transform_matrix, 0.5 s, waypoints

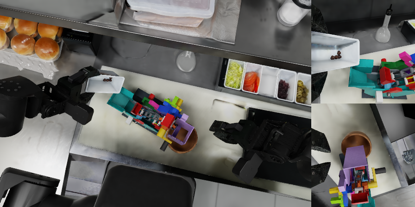R 305 -171 282, 10 51 -85, 38 77 51, 21. L 383 258 260, 56 -31 -77, -75 19 -63, 73. Camera 153 -9 1110, 23 6 -97, 23 -97 0
right matrix: -0.919 0.380 0.103 0.305 0.377 0.774 0.509 -0.171 0.113 0.507 -0.855 0.282; gripper: 0.021
left matrix: -0.342 -0.755 0.560 0.383 -0.932 0.195 -0.306 0.258 0.122 -0.626 -0.770 0.260; gripper: 0.073

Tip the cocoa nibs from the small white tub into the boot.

right matrix: -0.919 0.380 0.103 0.306 0.377 0.774 0.509 -0.171 0.113 0.507 -0.855 0.282; gripper: 0.022
left matrix: -0.542 -0.494 0.681 0.371 -0.838 0.384 -0.388 0.253 -0.070 -0.780 -0.622 0.255; gripper: 0.058
